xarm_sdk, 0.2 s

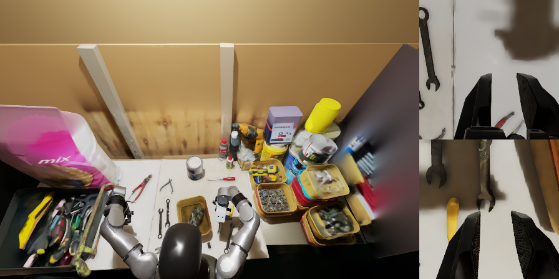R 271 -130 90, -16 3 -99, 14 99 1, 26. L 206 336 132, -18 -4 -98, -18 98 -1, 21. Camera -50 -61 1051, 66 0 -75, 3 -100 2
right.set_servo_cartesian([270.6, -130.4, 90.5, 179.5, -9.4, 171.9])
right.set_gripper_position(266)
left.set_servo_cartesian([206.1, 335.9, 131.9, -179.6, -10.4, -169.8])
left.set_gripper_position(221)

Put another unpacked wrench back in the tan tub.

right.set_servo_cartesian([268.0, -137.1, 79.3, 180.3, -9.8, 171.6])
right.set_gripper_position(276)
left.set_gripper_position(214)
